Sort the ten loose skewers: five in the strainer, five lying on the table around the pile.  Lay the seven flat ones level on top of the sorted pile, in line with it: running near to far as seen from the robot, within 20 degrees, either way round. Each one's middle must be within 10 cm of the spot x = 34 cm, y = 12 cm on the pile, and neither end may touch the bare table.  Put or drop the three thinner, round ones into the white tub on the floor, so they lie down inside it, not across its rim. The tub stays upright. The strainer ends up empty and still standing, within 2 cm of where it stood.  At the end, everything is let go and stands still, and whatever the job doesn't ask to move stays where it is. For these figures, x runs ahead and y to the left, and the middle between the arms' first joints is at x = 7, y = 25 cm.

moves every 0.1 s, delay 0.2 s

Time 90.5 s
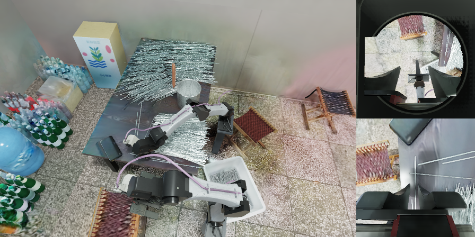C556 R447771373436576513522502597022 L475701295452587513522498598087

R503519502502500497500
R503519502502500497500
R504519502502500496500
R504519502502500496500
R503515501
R502508501
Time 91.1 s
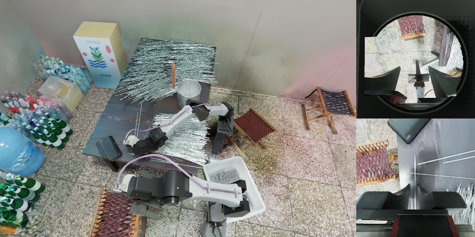C556 R447773373437577513522501597022 L475701295452587513522498598087

R502508501
R502508501
R502507501
R502507501
R501507500
R501507500
R502507501
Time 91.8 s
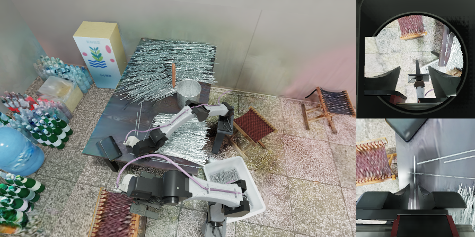C556 R447774373438577514522501597022 L475701295452587513522498598087

R502507501
R502507501
R502507501
R502507501500500499477
R502507501500500499477
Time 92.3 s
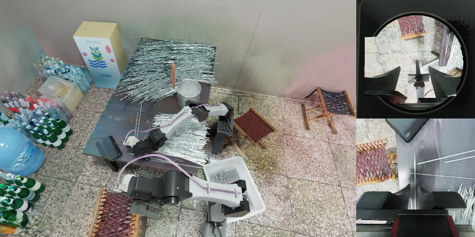C556 R447774373438577514522501597022 L475701295452587513522498598087

R503508501500500499491
R504508500
R504499500
R505491501
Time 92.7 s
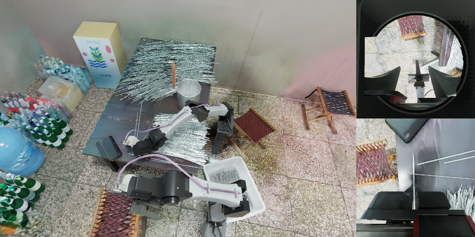C556 R446774373437576514523501597002 L475701295452587513522498598087

R504478503
R503466504
R499458507
R495452510497499505498
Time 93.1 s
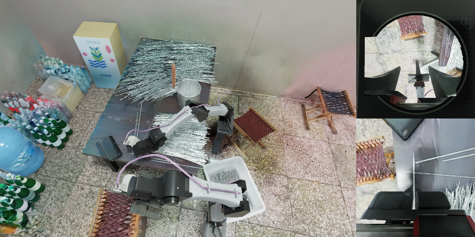C556 R449774374440579516523498597002 L475701295452587513522498598087

R494453508497499506498
R495453506497499506498
R495453502497499507498
R496453499497499507498
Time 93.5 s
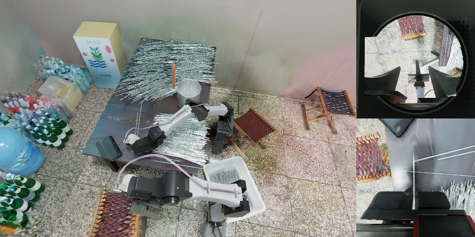C556 R450774377444581517524496597002 L475701295452587513522498598087

R496454498497498507498
R495453498496498508498
R493455498496499508498
R492457498496500508498
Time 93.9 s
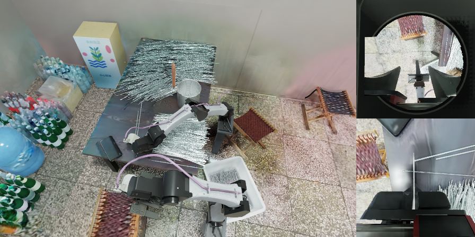C556 R450773378445582517523495597002 L475701295452587513522498598087

R492466498497500507498
R494477498498500505498
R496487498499500504498
R496494499
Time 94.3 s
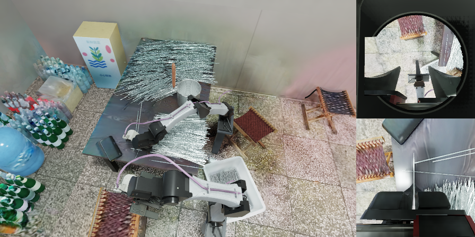C556 R449764378441579514522499597002 L475701295452587513522498598087

R497496499
R499498500
hold
hold
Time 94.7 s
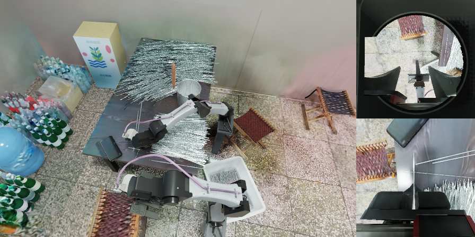C556 R449763378439578514522500598002 L475701295452587513522498598087

hold
hold
hold
hold
hold
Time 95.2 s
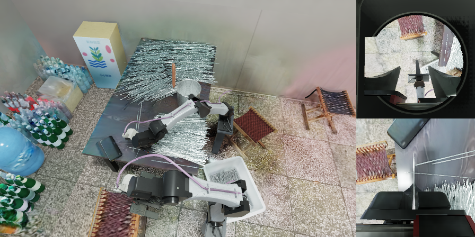C556 R448762378439578514522500597002 L475701295452587513522498598087

R501502499
R501502499
R509498507500500497498
R516495514500500496498
R528499526500500494498
R535506536499500494498
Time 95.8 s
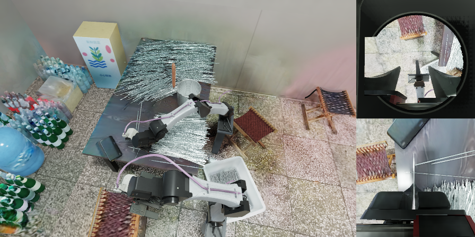C556 R449761379439578514522500597002 L475701295452587513522498598087

R542511545499500494498
R547513549500499494498
R553512550500498495498
R555511550500497496498
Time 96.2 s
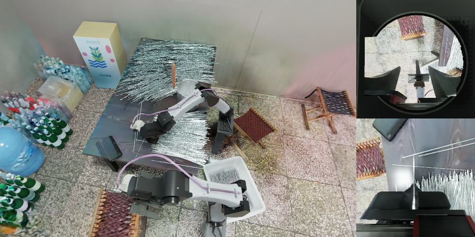C556 R460759390440579515524500597002 L475701295452587513522498598087

R554517546500497496498
R551524541500497497498
R539534527500496495498
R529539516501496494498
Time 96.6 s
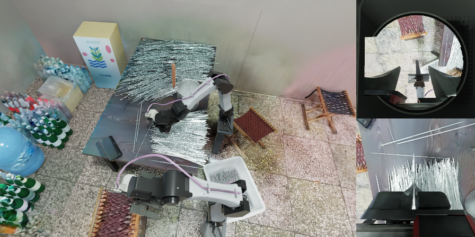C556 R476759407438577514524502597002 L475701295452587513522498598087

R516532506500497494498
R513523503500498493498
R508515502500498495498
R506514501500499495498
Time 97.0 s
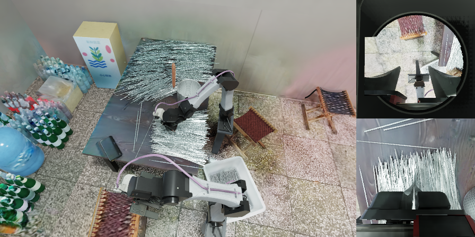C556 R483765413438577513522501597002 L475701295452587513522498598087

R507514502500499495498
R507514502499499495498
R507514502500499495498
R505511501500499496498
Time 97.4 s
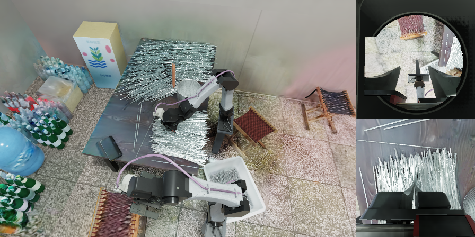C556 R483765413438578513522501598002 L475701295452587513522498598087

R503509500500499497498
R503508500
R502507501
R501504501
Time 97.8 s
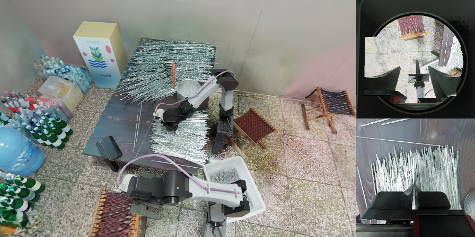C556 R484767413440579511521502598002 L475701295452587513522498598087

R501502501
hold
hold
hold
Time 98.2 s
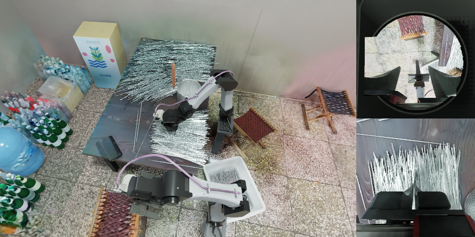C556 R485768413441580512521501598002 L475701295452587513522498598087

hold
R500500500501500500514
R500499500501500500513
R500499500501500500510
hold
R500488493500500498500
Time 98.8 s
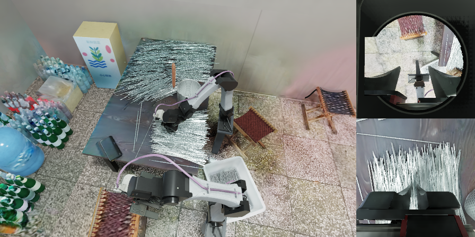C556 R485769413441580512521501598014 L475701295452587513522498598087

R501477486499499496500
R499472459496498493505
R497473434493498492505
R502481418491498489506
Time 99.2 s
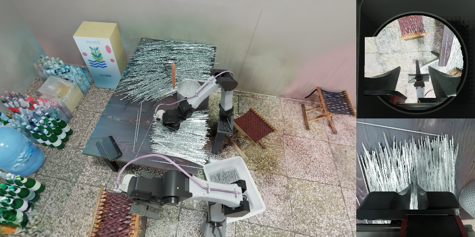C556 R489768413449585515520495598015 L475701295452587513522498598087

R506486416491501488500
R507489416491503490500
R508492415491504491500
R512491420491504494500
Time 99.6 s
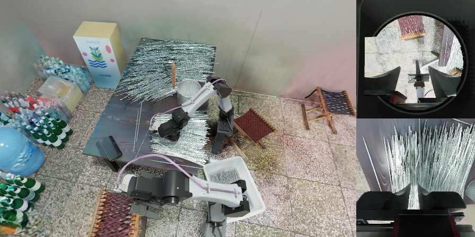C556 R493763391465593512514492599022 L475701295452587513522498598087

R513489426491504496500
R509496446491504499500
R504506463492504501500
R502507479494504501500
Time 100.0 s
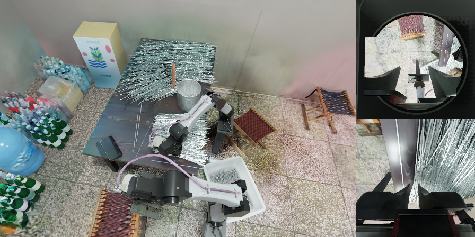C556 R498763369474596509513494599022 L475701295452587513522498598087

R498503488496504500500
R499500492497502500500
R499499492497502500500
R499498492497501501500
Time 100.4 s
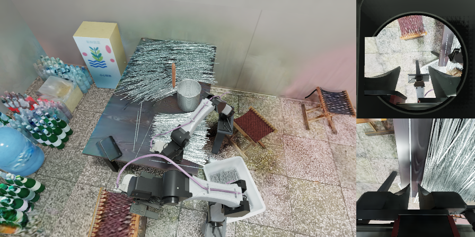C556 R499765363475596506515497599022 L475701295452587513522498598087

R499498492497501501500
R499498493
R498498495
R498498496
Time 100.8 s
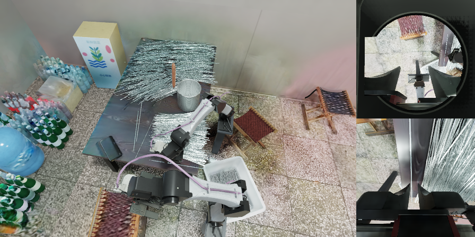C556 R499765363475597506516498599022 L475701295452587513522498598087

R498498497
R498498498
R499498499
hold
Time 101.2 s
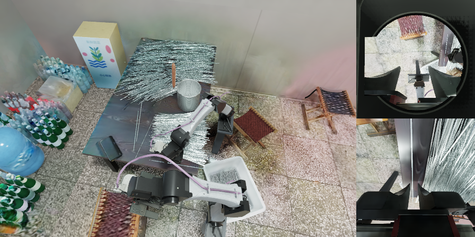C556 R499765362475597505516500599022 L475701295452587513522498598087

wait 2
R499510497500501500500
R499521494500502500500
R501527497
R505528502503502498500
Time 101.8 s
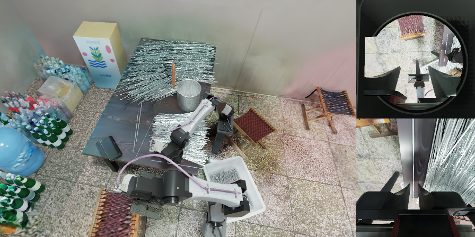C556 R498765361473596503517501599022 L475701295452587513522498598087

R509525506503501497500
R509523508504500497500
R509521509504500497500
R509520509504500497500
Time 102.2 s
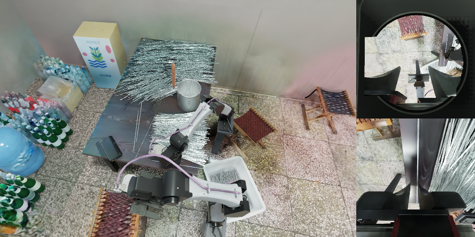C556 R496771358472596502519504598022 L475701295452587513522498598087

R509517509504500497500
R510514509504500497500
R509512508504500497500
R509510508504500498500
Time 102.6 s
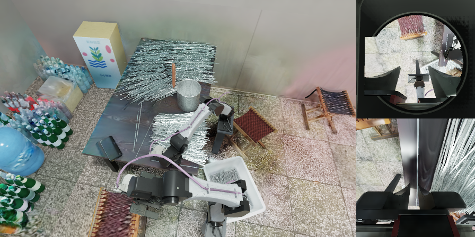C556 R496774359472596502519503598022 L475701295452587513522498598087

R508510508504500498500
R508510508504500498500
R506507507503500498500
R506507507503500498500
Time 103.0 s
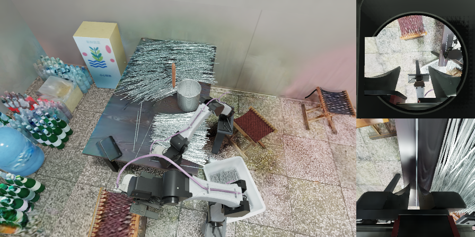C556 R497775359473596503519502598022 L475701295452587513522498598087

R506507507503500498500
R506507507503500498500
R506507507503500498500
R506507507503500498500
R506507506503500498500
R506507506502500498500
R506507506502500498500
R506507507503500498500
R506507507503500498500
R506507506503500498478
R506508506503499497478
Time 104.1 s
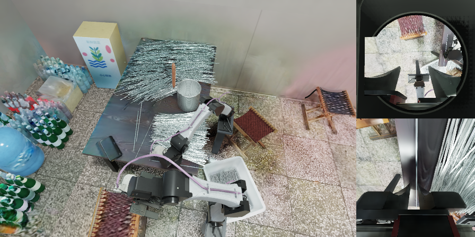C556 R497775359472596503519503598022 L475701295452587513522498598087

R505508503501499497492
R505508502
R505499502
R505490501
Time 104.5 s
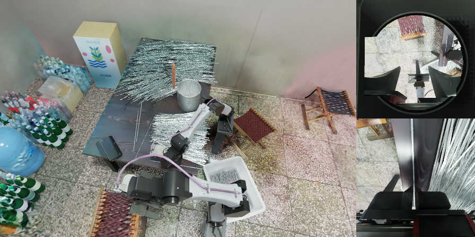C556 R497775360472596505519501598002 L475701295452587513522498598087

R504478503
R502466503
R496459503496499502498
R492453504494499505498
R491455500493499506498
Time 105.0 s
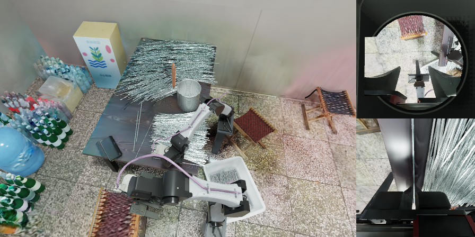C556 R502774364479597511519493598002 L475701295452587513522498598087

R489458498493499507498
R489465498494500506498
R490470499495500505498
R489471498494500505498
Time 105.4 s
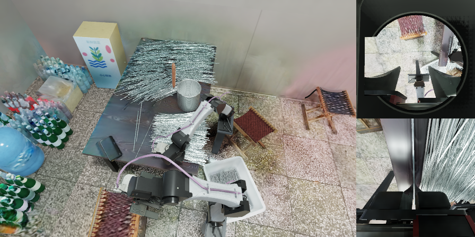C556 R502770365478597510518494598002 L475701295452587513522498598087

R489471497494500505498
R490473497495500505498
R492478496496499505498
R495488496497499503498
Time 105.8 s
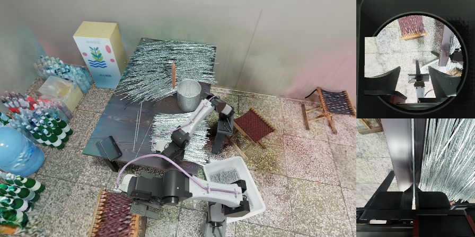C556 R501767365478597508519496598002 L475701295452587513522498598087

R497496498
R498501499
R499501499
R499502499
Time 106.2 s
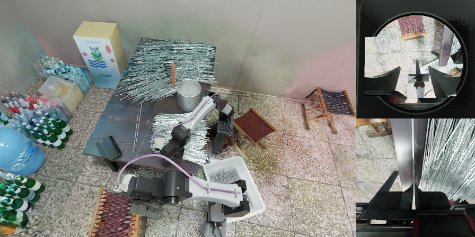C556 R500762364474597505518500598002 L475701295452587513522498598087

R499502499
R500503500
R500503500
R500503501
R500503500
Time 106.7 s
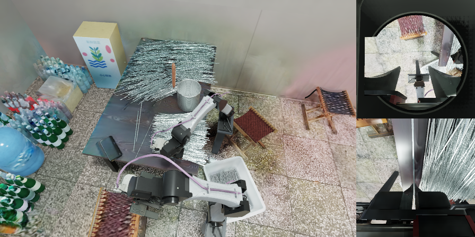C556 R499762364474596504518500598002 L475701295452587513522498598087

R500503500
R501503500
R502498512501501499498
R503494523501502498498
R507497546501503497498
R513500563500503496498
R516499571
R517499572
R518505564
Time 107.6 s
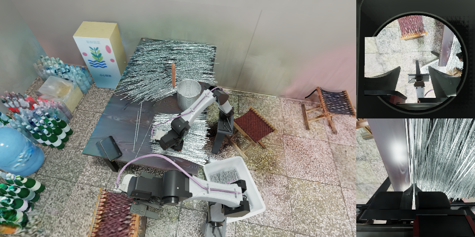C556 R500762379477597506523500597002 L475701295452587513522498598087

R519511557500496499498
R518519538501496498498
R516523523501496498498
R513517509501496498498
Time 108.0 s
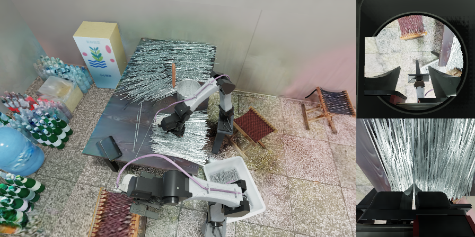C556 R503764400476597505525501597002 L475701295452587513522498598087

R512510506501497497498
R509504504
R508503504
R508503504
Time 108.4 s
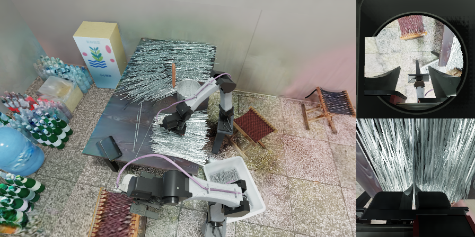C556 R504768403477597505522500597002 L475701295452587513522498598087

R508503504
R506502503
R503500501
hold
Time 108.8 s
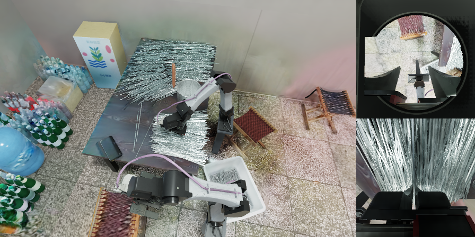C556 R506769404478597505522500598002 L475701295452587513522498598087

hold
hold
hold
hold
